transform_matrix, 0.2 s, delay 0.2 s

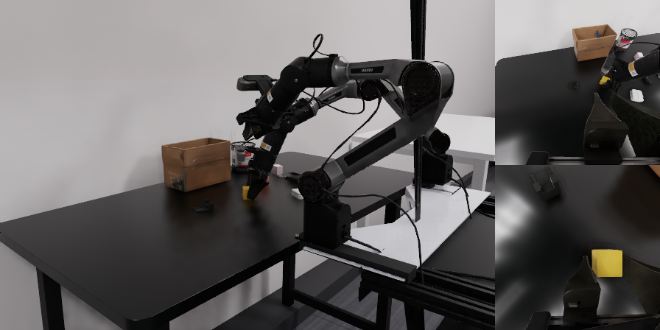R 335 147 17, 26 28 -93, 74 -67 0, 51. L 221 270 217, 73 -17 -66, -22 -97 0, 24. Camera -480 1046 392, 66 -72 -24, -73 -68 1
right matrix: 0.616 0.745 0.256 0.335 0.691 -0.667 0.279 0.147 0.379 0.005 -0.926 0.017; gripper: 0.051
left matrix: 0.647 -0.223 0.729 0.221 -0.148 -0.975 -0.168 0.270 0.748 0.001 -0.663 0.217; gripper: 0.024

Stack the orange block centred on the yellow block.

right matrix: 0.618 0.745 0.252 0.337 0.692 -0.667 0.275 0.131 0.373 0.005 -0.928 0.066; gripper: 0.062
left matrix: 0.647 -0.224 0.729 0.221 -0.148 -0.975 -0.168 0.270 0.748 0.001 -0.663 0.217
